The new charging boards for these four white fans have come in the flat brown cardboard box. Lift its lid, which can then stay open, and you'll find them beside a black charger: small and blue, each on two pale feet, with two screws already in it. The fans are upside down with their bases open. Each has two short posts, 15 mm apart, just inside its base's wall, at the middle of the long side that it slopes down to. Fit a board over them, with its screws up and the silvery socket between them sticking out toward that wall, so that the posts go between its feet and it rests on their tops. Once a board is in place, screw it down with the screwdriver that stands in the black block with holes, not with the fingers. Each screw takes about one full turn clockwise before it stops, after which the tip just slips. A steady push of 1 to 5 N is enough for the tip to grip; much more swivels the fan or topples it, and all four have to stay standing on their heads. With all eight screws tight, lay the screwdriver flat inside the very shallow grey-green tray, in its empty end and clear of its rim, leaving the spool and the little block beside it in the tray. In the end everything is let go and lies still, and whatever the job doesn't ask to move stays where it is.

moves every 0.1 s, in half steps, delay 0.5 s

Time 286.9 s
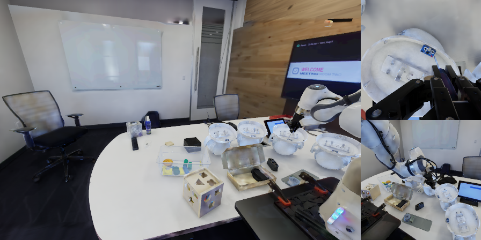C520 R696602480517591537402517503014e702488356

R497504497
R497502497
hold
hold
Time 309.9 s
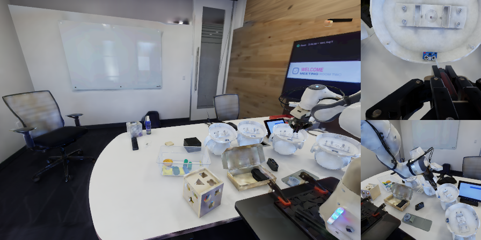C520 R702602481521591537592494462014e704490355

R491494487496488498490
R492496485497494500490
R492496485
R494498487
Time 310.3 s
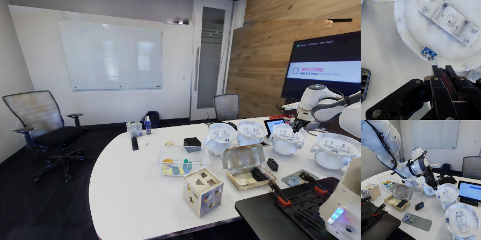C520 R702602481520591537596474510014e704490355

R495498491
R498500494
hold
hold
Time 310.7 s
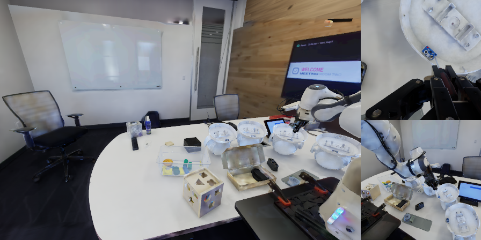C520 R701602480520591537594472518014e704490355

hold
hold
R501504504e498500507
R502512509e493500517
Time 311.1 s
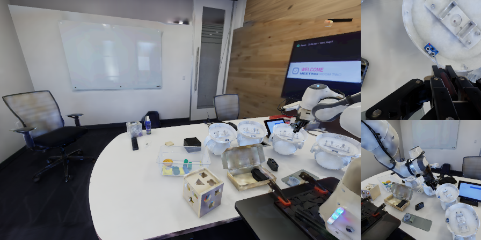C520 R701602479519591536594472519014e705490353

R504518510e493500522
R504516510e492498521
R503512513
R505504514
R505502514
R505500514
R505500514
R502500514
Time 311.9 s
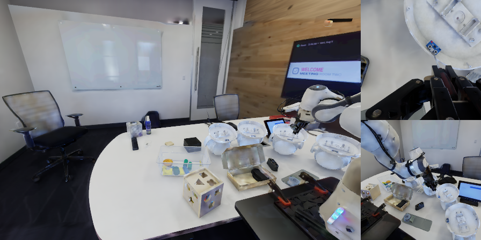C520 R701604478519592535594473519014e705491354

R501498510
R501498504
hold
R500496497
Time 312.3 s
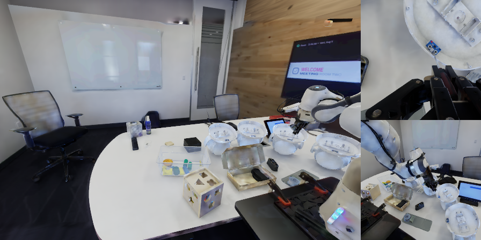C520 R701604479520592535594473519014e705491354

R500496497
R500496497
R499498496
R499498496
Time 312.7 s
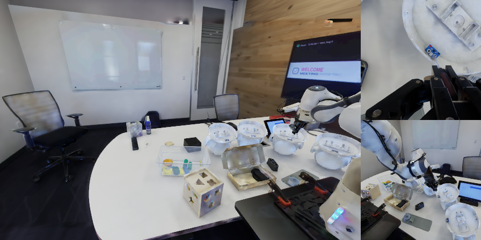C520 R701605480519591536594473519014e704491356

R499500496
R498502494
R498502494
R498502494
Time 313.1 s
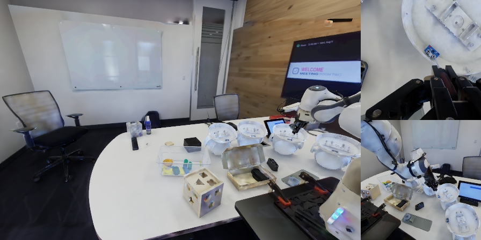C520 R701604481519591536594473519014e704491356

R499502496
hold
hold
hold
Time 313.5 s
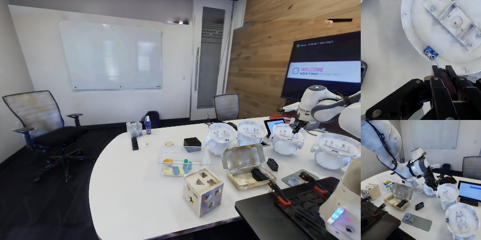C520 R701604481519591536594472519014e704490356

R503504500
R505508503
R504508504
R502506506
R501504507
R501504507
R501504507
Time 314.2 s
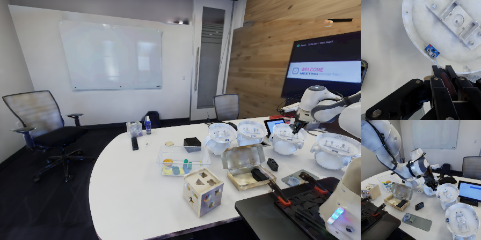C520 R701604480520591536594473518014e704490356

R501504507
R501504507
R501502507
R501502507
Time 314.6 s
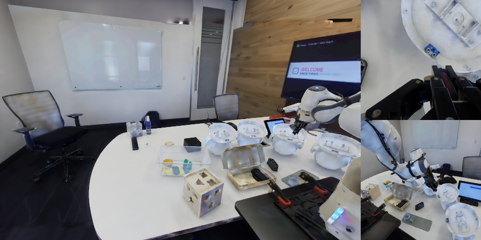C520 R701605480520591536594473518014e704490356

R500502506
R501502504
R500502503
hold
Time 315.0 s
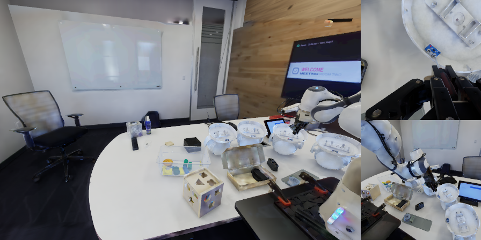C520 R701605480520591535594473519014e704490356

hold
hold
hold
hold
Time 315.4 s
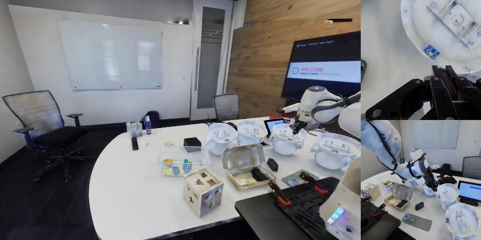C520 R702605480520591536594472519014e704490356

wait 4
R499502499507540517490
R499502499516582534490
R500502497523612544490
R500502497527626551490
R502502496527634554490
R502502496528636556490
R502502496528636556490
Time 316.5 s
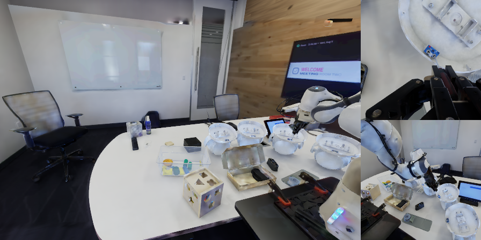C520 R702605481520591536597476508014e704491356

R500502494528636556490
R502502493528638556490
R502502493528638556490
R503502492528638556490
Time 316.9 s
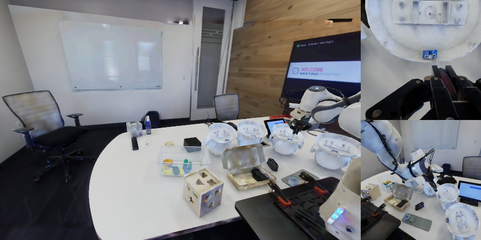C520 R702605481520591537585503447014e704491356

R503502492528638556490
R503502492529638557490
R503502492529638557490
R503502492528638556490
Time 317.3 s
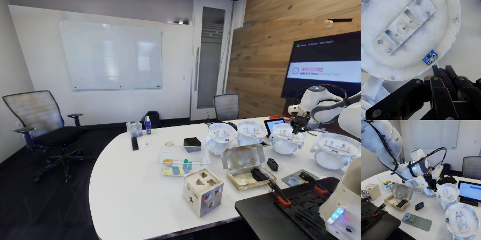C520 R702605481520591536526531408014e704491356

R503502492528638556490
R503502492528638556490
R503502492528638556490
R505502490527638554490
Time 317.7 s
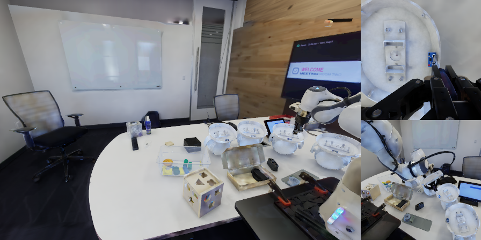C520 R702605481520591536443541429014e704491356

R504502489527638554490
R504502489527638554490
R504502489527638554490
R504502489527638554490
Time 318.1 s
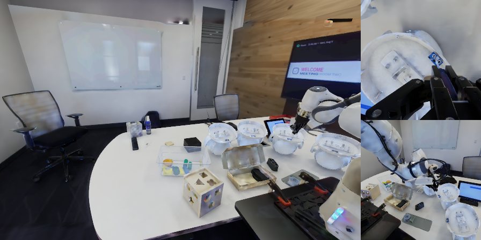C520 R702605481519591536405527483014e704491356

R504502489527640554490
R504502489527640554490
R504502489525640553490
R504502489525640553490
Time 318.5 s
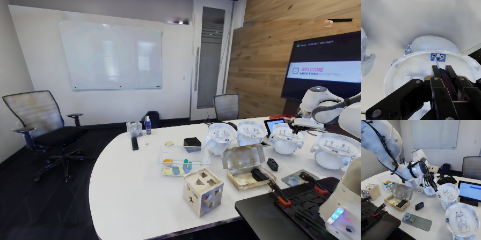C520 R702605481519591537415497552014e704492356

R504502489525640553490
R504502489516600536490
R504502489507560520490
R498478480501528507490
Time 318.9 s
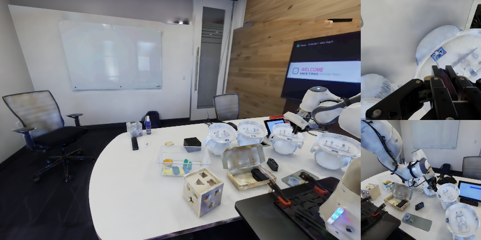C520 R702605481518591537473468591014e705492356

R493456471499514501490
R492460475496500496490
R493468477493492493490
R494484478491484490490
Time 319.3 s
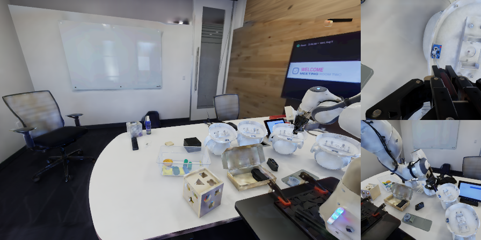C520 R702605481518591537538459583014e704492356

R495494483488480487490
R497496484489482488490
R497494484482446473490
R501494483476410457490
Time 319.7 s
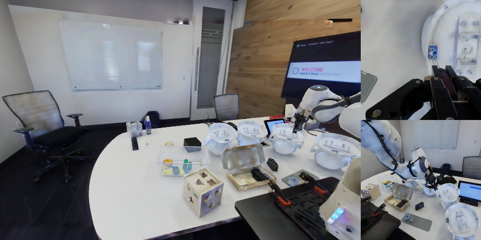C520 R701603482517591538545458579014e704491355

R503494482469382447490
R503494482467370441490
R505494482465366440490
R505494482467362439490
